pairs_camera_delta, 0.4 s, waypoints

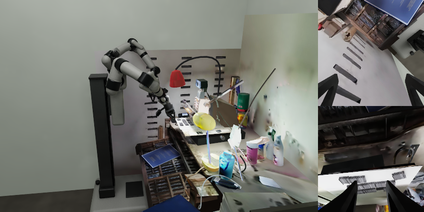R 114 91 1846, 43 83 36, -3 -38 92, 38. L -23 -58 2046, 0 93 36, -60 29 -75, 89. Camera 872, 0 -94 -34

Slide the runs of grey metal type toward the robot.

R: position x=+8 y=-3 z=+13 rotation rx=-0.9 ry=-6.2 rz=-4.7 grip=+1
